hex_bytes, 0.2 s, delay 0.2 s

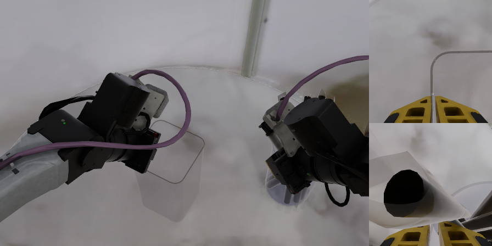R 162 737 407, -35 80 50, 79 -4 62, 8. L -70 733 440, 30 81 51, 87 -2 -49, 2. Camera 897, 0 84 55, 100 0 0

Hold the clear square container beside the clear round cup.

7EB8028117FE7F37FEFFF7F37FF80F8137F77FAFFF
